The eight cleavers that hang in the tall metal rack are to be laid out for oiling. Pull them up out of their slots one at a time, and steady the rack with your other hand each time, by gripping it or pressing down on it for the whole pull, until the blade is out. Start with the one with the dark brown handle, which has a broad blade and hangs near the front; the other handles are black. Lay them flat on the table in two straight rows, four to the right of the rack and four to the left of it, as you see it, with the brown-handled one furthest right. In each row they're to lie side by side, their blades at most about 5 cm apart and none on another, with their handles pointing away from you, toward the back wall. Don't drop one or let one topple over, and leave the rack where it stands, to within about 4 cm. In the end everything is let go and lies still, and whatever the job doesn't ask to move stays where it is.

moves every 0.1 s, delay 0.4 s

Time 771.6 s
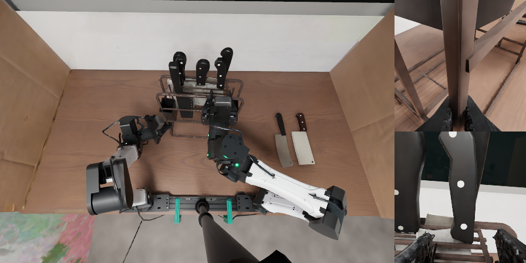C568 R515615331506484598599488492047 L474692331584526547549498413011

R500479494503498506500 L501504499
R500482495503498506500 L501503499
R501488497502499504500 L501504499
R501494498 L501504499
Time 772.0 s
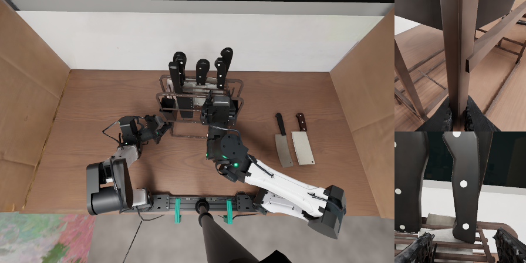C568 R515615330506483598599487492047 L474692331584526547549498413011

R501496498 L501504499
R501497499 L501503499
R501497499 L501504499
R501497499 L501503499
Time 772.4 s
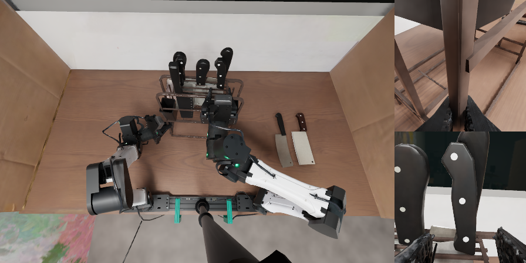C568 R514610330506482598599491493047 L474692331584526547549498413011

R501498499 L501503499
L501503499
L501503499
L501503499
L501503499
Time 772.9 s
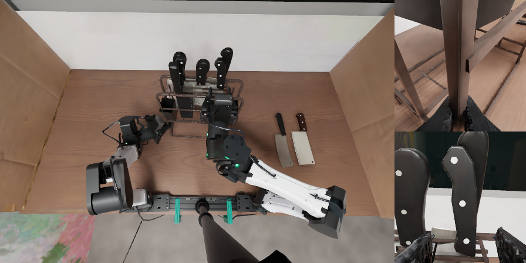C568 R514610329506481598599492493047 L474692331584526547549498413011

L501503499
R501501511497500499500 L501504499
R501503522495500497500 L501503499
R501502528496500499500 L501504499
R500503531 L501503499
R495508525 L501504499
R494510520498498497500 L501503499
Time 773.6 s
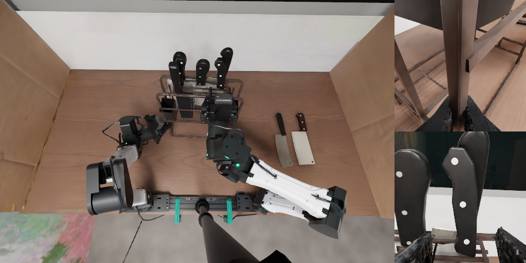C568 R514609330505483598599491493047 L474692331584526547549498413011

R494509515498498497500 L501504499
R496508515498499497500 L501504499
R496509513498499497495 L501504499
R497510511498500496495 L501504499
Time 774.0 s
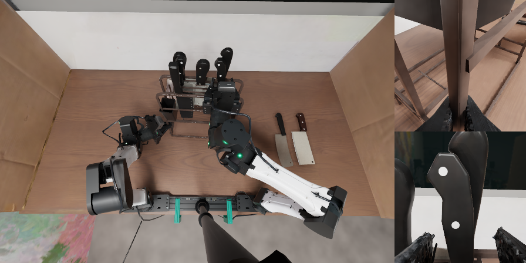C568 R516608337506484599599493492047 L474692331584526547549498413011

R497510509498500496500 L501504499
R497510509498500496500 L501504499
R497510509498500496500 L501504499
R498510509498501496500 L501503499
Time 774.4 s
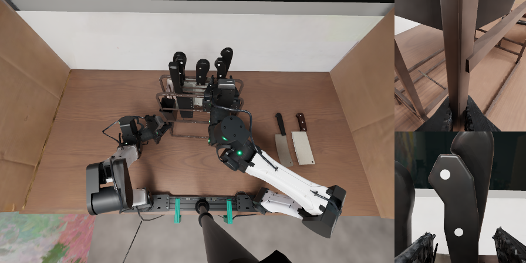C568 R515607338505484599600494494044 L474692331584526547549498413011

R497509507498501496500 L501504499
R498506504498500497500 L501504499
R500503502 L501504499
L501504499
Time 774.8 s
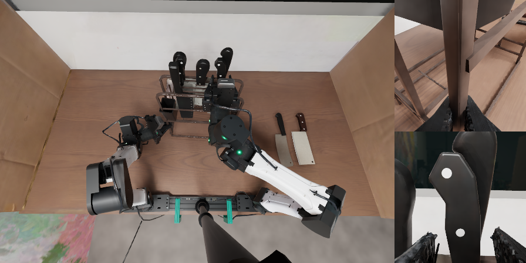C568 R515608339505484599600493494043 L474692331584526547549498413011

L501504499
R500499500500500500495 L501504499
R501499500500500500495 L501504499
L501503499
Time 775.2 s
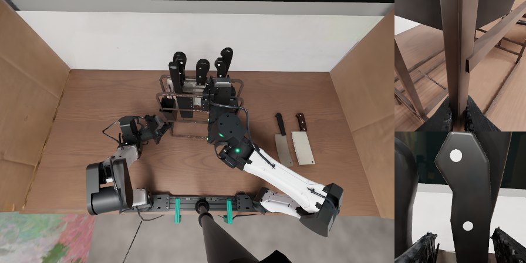C568 R514611340504486599599490494043 L474692331584526547549498413011

L501504499
L501503499
L501503499
R500499499501500500461 L501504499
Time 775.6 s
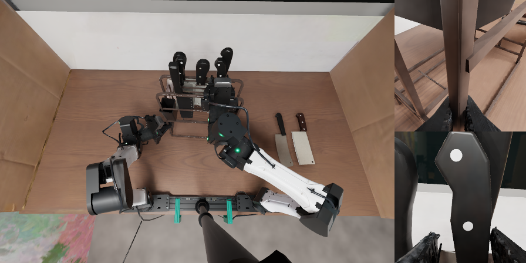C568 R514611341504486599599489494039 L474692331584526547549498413011

R500499499501500500461 L501504499
R500500499500500500472 L501504499
R500500499500500501472 L501504499
R500500499500500501472 L501504499
R500494497502499501490 L501504499
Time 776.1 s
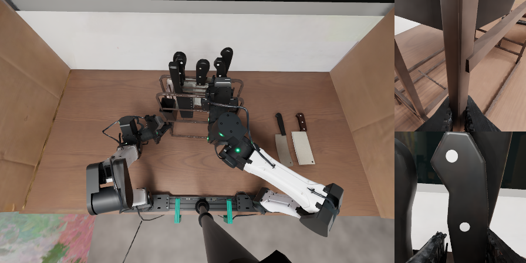C568 R514610341504486599599489494028 L474692331584526547549498413011

R499488494503498501490 L501503499
R499472494504498501490 L501504499
R500457494504498501490 L501504499
R500436494505499502490 L501504499
R499427495504499502490 L501504499
R498425496503499502490 L501503499
R498426497503499503490 L501504499
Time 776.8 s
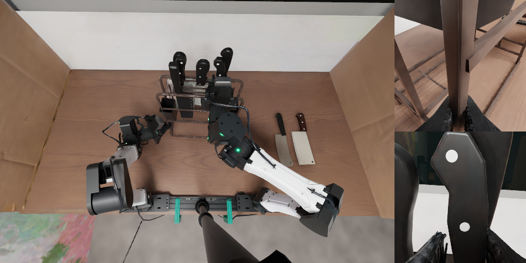C568 R514608340504485599599489495029 L474692331584526547549498413011

R501425496503500503490 L500503499
R503424495503501504490 L500503499
R505447494503501503490 L501503499
R507472493503502502490 L500503499
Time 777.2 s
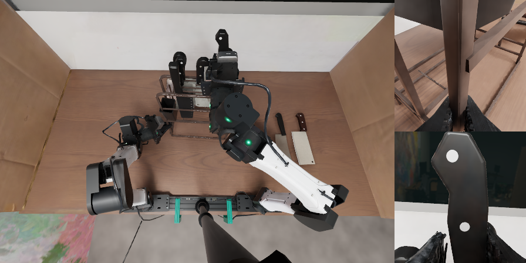C568 R513586341502484599599490496029 L474692331584526547549498413011

R504492496 L500503499
L500503499
R498500499 L500503499
R499499498 L500503499
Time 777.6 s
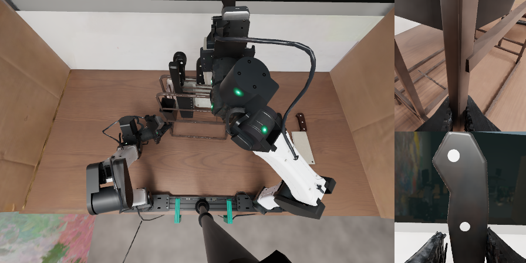C568 R512565340502481598600493496029 L474692331585526547549498413011

R499498498 L500503499
R499498497 L500503499
R499499498 L500503499
R498500499 L500503499
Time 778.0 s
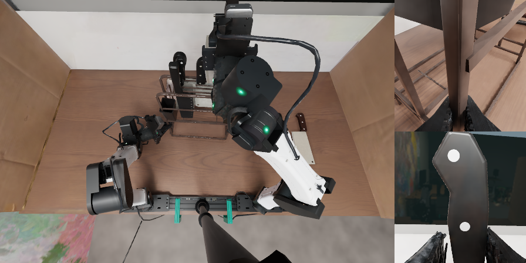C568 R513564340504481598600492495029 L474692331585526547549498413011

L500503499
L500503499
R514500497498499501490 L500503499
R529501495496499501490 L500503499
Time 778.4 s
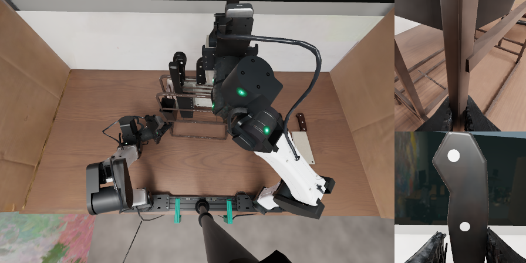C568 R513564340504481598600492495029 L474692331585526547549498413011

R542496493497499503490 L500503499
R555486488500500508490 L500503499
R559483484501500509490 L500503499
R554487485500499508490 L500503499
R549491488499498507490 L500503499
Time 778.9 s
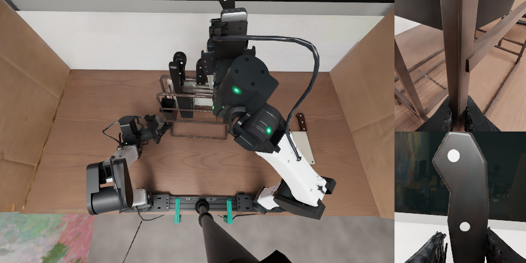C568 R514569341502488599599485496029 L474692331585526547549498413011

R545493490498497506490 L500503499
R542493490499497506490 L500503499
R542494488499497507490 L500503499
R543497487498496507490 L500503499
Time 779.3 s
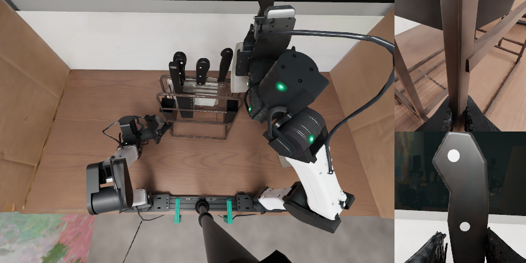C568 R532567338505492600599488494029 L474692331585526547549498413011

R541499487497496507490 L501503499
R534507489496495506490 L500503499
R527515492495495506490 L500503499
R523523494493495505490 L500504499
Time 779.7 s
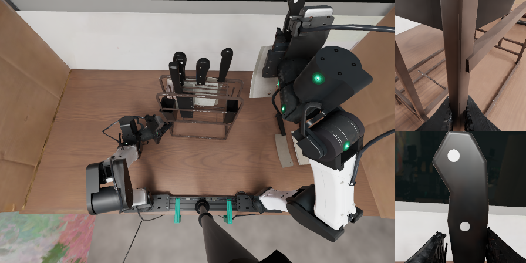C568 R547569337507499600599488493029 L474692331585526547549498413011

R516535499489495504490 L500503499
R510543504488495504490 L500503499
R507545506487496504490 L500503499
R506545506488497504490 L500503499
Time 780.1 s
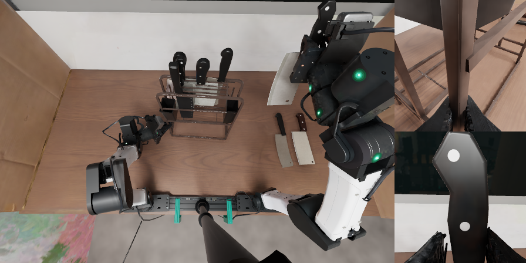C568 R561572335508505600599491493029 L474692331585526547549498413011

R507545504488498504490 L500503499
R508543502489499503490 L500503499
R509542501489500503490 L500503499
R509543501489500503490 L500503499
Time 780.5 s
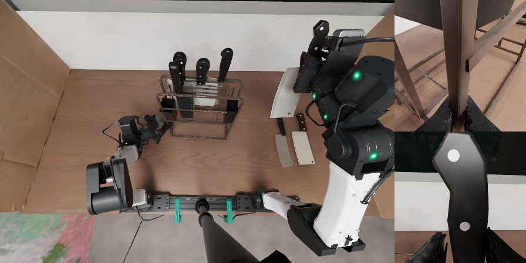C568 R566585336505519598600492497029 L474692331585526547549498413011

R509543501489500503490 L500503499
R510545502489500502490 L500503499
R510545502489500502490 L500503499
R510543501489501501490 L500503499
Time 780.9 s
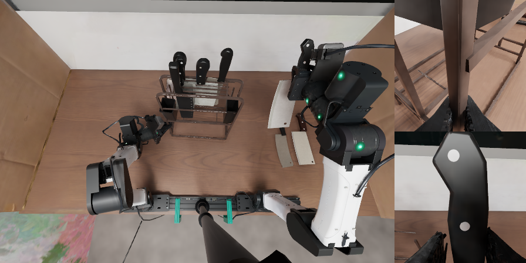C568 R568599337503533595600493499029 L474692331585526547549498413011

R509542501489500501490 L500503499
R510543501489500501490 L500503499
R511545501489501501490 L500503499
R511546502488500501490 L500503499
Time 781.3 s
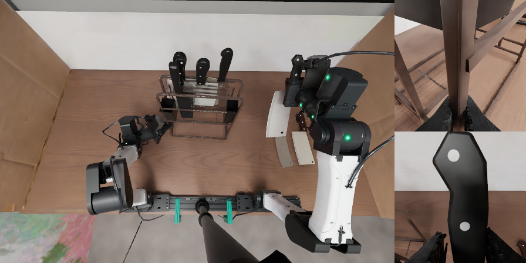C568 R570615339503546589600495499029 L474692331585526547549498413011

R511546503488500501490 L500503499
R511546505489500501490 L500503499
R510551506487500501490 L500503499
R511552506487500502490 L500503499
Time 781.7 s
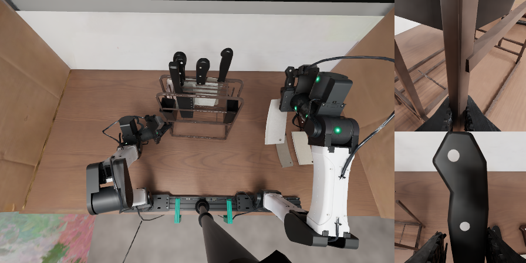C568 R573628339502557582600496500029 L474692331585526547549498413011

R511549505487501502490 L500503499
R512549505488501501490 L500503499
R511550505488501501490 L500503499
R511550504487501501490 L500503499
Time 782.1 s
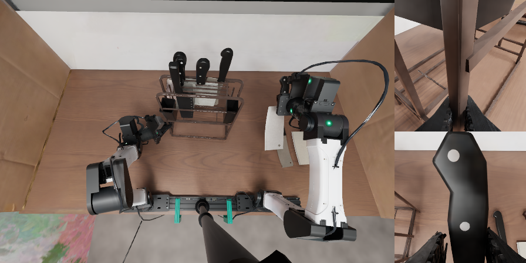C568 R575642340502567575600496501029 L474692331585526547549498413011

R512551503486501502490 L500503499
R512551502487501502490 L500503499
R512550502487500502490 L500503499
R511551501487500502490 L500503499
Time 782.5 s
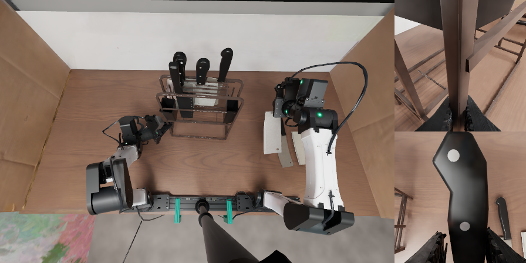C568 R577656342502576565600497501029 L474692331585526547549498413011

R512552501487500501490 L500503499
R511552499487501501490 L500503499
R512552499486501502490 L500503499
R513552498486501501490 L500503499
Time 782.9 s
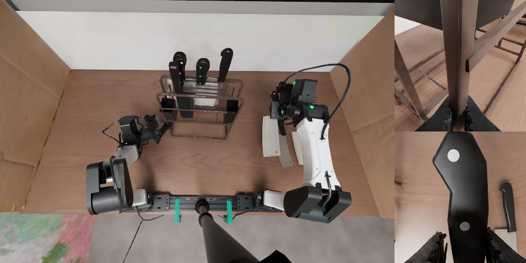C568 R580670344501584554600498501029 L474692331585526547549498413011

R513551498486501501490 L500503499
R512551497486501501490 L500503499
R513551497486502501490 L500503499
R514544497489502500490 L500503499
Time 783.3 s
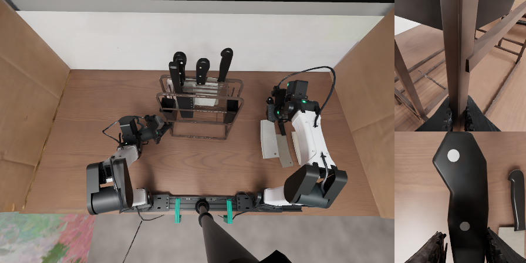C568 R582684345500590543600499502029 L474692331585526547549498413011

R514542497490502500490 L500503499
R513540498492502499490 L500503499
R511531496493502499490 L500503499
R510530494494502499490 L500503499
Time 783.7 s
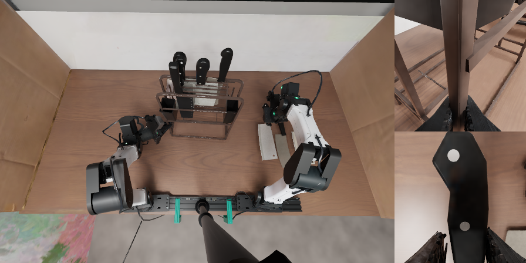C568 R583700346498596529600501503029 L474692331585526547549498413011

R509528493495502500490 L500504499
R509531492495502500490 L500503499
R508528488494502500490 L500503499
R507526486494502500490 L500503499
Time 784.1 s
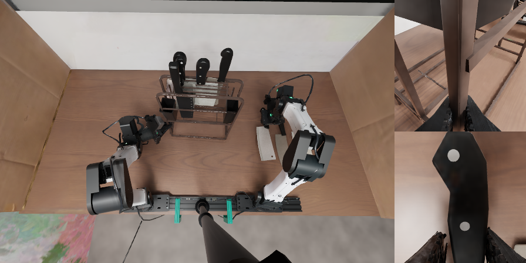C568 R585710347498597523600501503029 L474692331585526547549498413011

R507524487495502500490 L500503499
R506524487496502500490 L500503499
R506524485495502500490 L500503499
R506523485495502500490 L500504499
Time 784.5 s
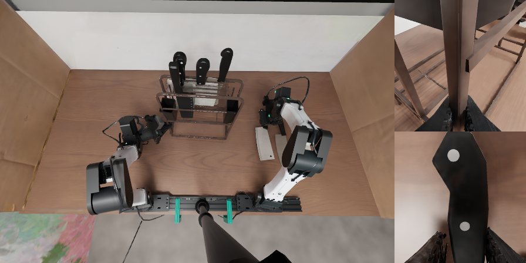C568 R586715349498598522600501503029 L474692331585526547549498413011

R506522486495502500490 L500503499
R506521486495502500490 L500503499
R506521485495502500490 L500503499
R506518485495502500490 L500503499
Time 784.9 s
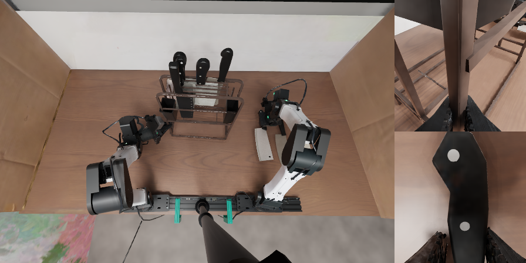C568 R586719349498597522600501503029 L474692331585526547549498413011

R506515485495502500490 L500503499
R506513486496502500490 L500503499
R506513486496502500490 L500503499
R506513485496502500490 L500503499
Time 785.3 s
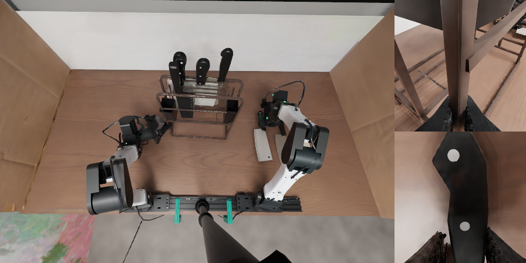C568 R586722349498598522600501503029 L474692331585526547549498413011

R505510488496502500490 L500503499
R503505493 L500504499
R501502498 L500504499
R500501498 L500503499
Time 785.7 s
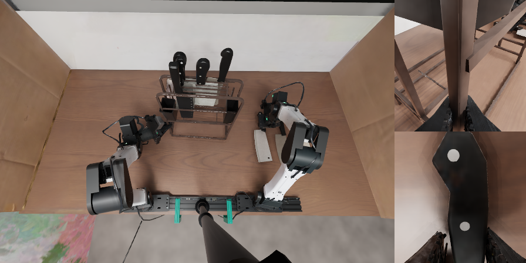C568 R586724348499598521600501502029 L474692331585526547549498413011

R500501498 L500503499
R500501498 L500503499
R500501498 L500503499
R500501498 L500503499
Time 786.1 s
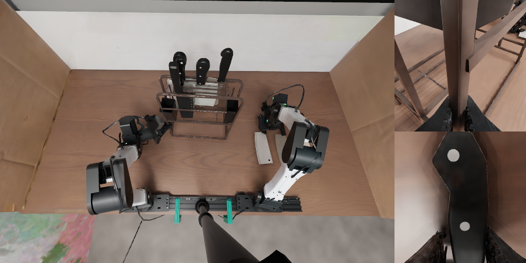C568 R587725346499598519600501501029 L474692331585526547549498413011

R500501498 L500503499
R500501498 L500503499
L500503499
L500503499
L500503499
L500503499
L500503499
R500501498500500500516 L500504499
R500501498500500500516 L500503499
R500501498499500501514 L500503499
R496501499 L500503499
R496501500 L500503499
R496501501 L500503499
R496477501 L500504499
R496453500 L500503499
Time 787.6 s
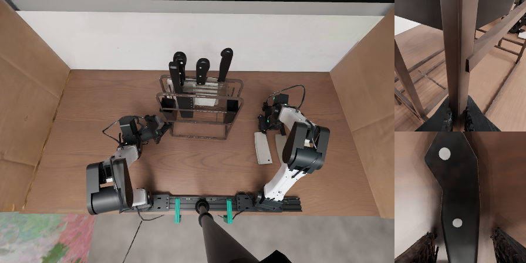C568 R589725346500598519600500500043 L474692331585526547549498413011

R496430507508499500500 L500503499
R501433524517499498500 L500503499
R499425523521499497500 L500503499
R491428511522500499500 L500503499
R484422504527500499500 L500503499
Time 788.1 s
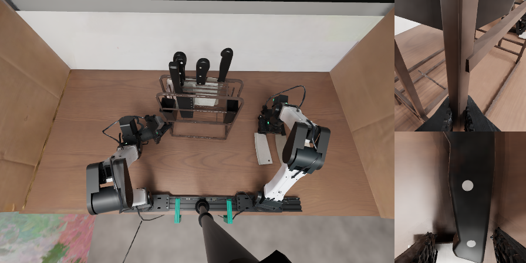C568 R587723339497600507600503500043 L474692331585526547549498413011

R477421499531499500500 L500503499
R473428495531499501500 L500503499
R472434493529500502500 L500503499
R472436491528501502500 L500503499
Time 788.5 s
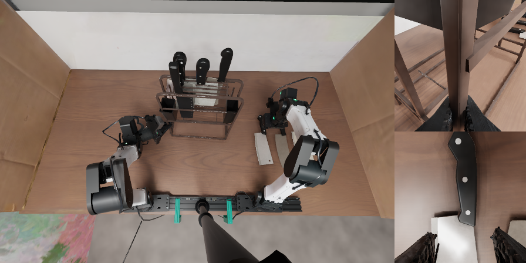C568 R586704341498597523600502500043 L474692331585526547549498413011

R473434491529501502500 L500503499
R474434490529501502500 L500503499
R475434489529501502500 L500504499
R477435487528502502500 L500503499
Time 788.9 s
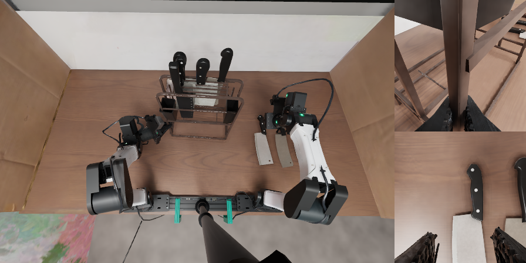C568 R579683338499586551600500502043 L474692331585526547549498413011

R479435486528503502500 L500503499
R480434486528504503500 L500503499
R482435485528504503500 L500503499
R484435484528505503500 L500503499
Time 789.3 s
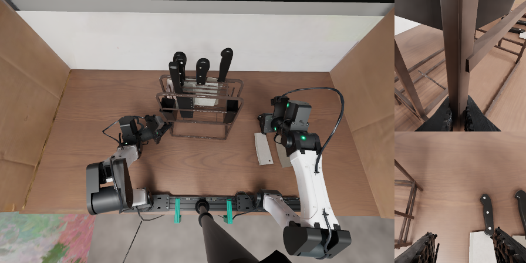C568 R569664334496567574600501505043 L474692331585526547549498413011

R484436483527506503500 L500503499
R484436483527507503500 L500503499
R480438487527509503500 L500503499
R477440491527511503500 L500503499
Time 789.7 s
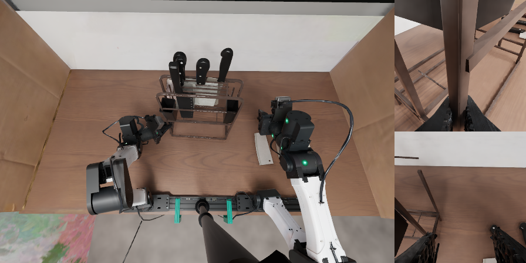C568 R560644330492543590600501508043 L474692331585526547549498413011

R478453496522513503500 L500503499
R482467501516515502500 L500503499
R483479505511515500500 L500503499
R480484507509513499500 L500503499
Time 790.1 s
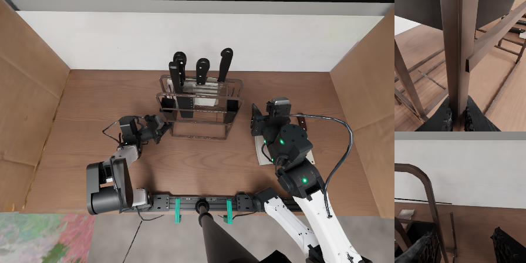C568 R547624325488514598599501512043 L474692331585526547549498413011

R478485507508512499500 L500503499
R478487507507511499500 L500503499
R488488503505509500500 L500503499
R492486502505508500500 L500503499
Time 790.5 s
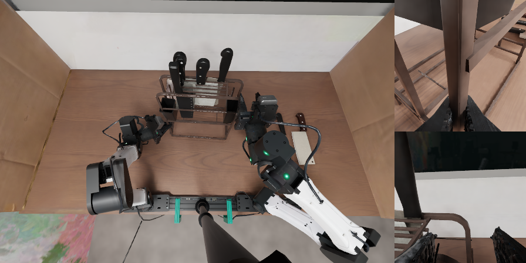C568 R534613327493494600600502507043 L474692331585526547549498413011

R493481501506506503500 L500503499
R490481501505505503500 L500503499
R490481500504504503500 L500503499
R493476498505504504500 L500503499
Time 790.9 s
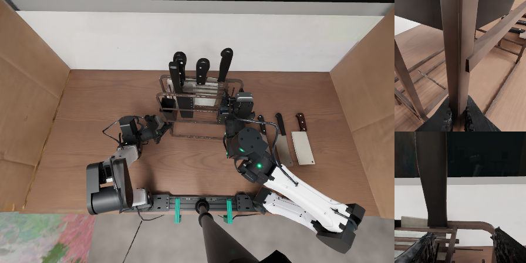C568 R524614332500489599600499500043 L474692331585526547549498413011

R496476498505503505500 L500503499
R497477498505503505500 L500503499
R497477497505502505500 L500503499
R496477497505502505500 L500503499
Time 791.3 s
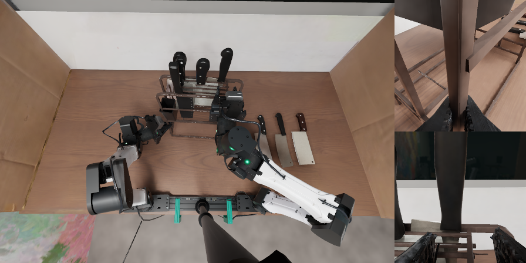C568 R519615334503486599600497497043 L474692331585526547549498413011

R496477497504502505500 L501503499
R498478497504502505500 L500503499
R501478496504501506500 L500503499
R503479495504501506500 L500503499
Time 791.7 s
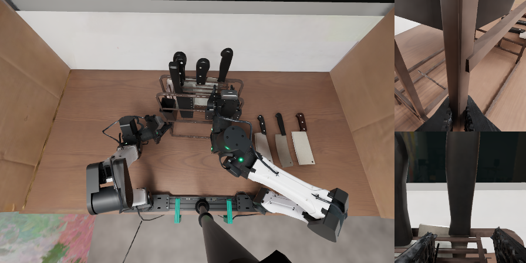C568 R517614335504484599600497495043 L474692331585526547549498413011

R503479495503501506500 L500503499
R503479495503501506500 L500503499
R503479495504501506500 L500503499
R503483496503500505500 L500503499
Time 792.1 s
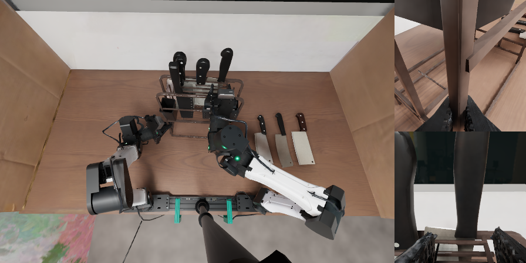C568 R515614335505484599600496494043 L474692331585526547549498413011

R502490497502500503500 L500503499
R501494498 L500503499
R501496498 L500503499
R501497499 L500503499
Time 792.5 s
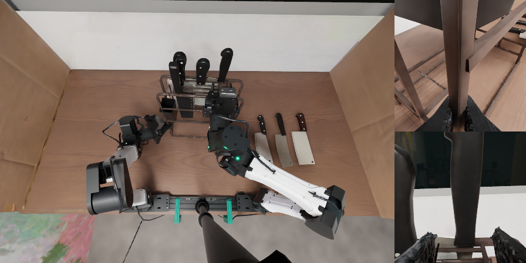C568 R516610335507482598600500493043 L474692331585526547549498413011

R501497499 L500503499
R501498499 L500503499
R501498499 L500503499
L500503499
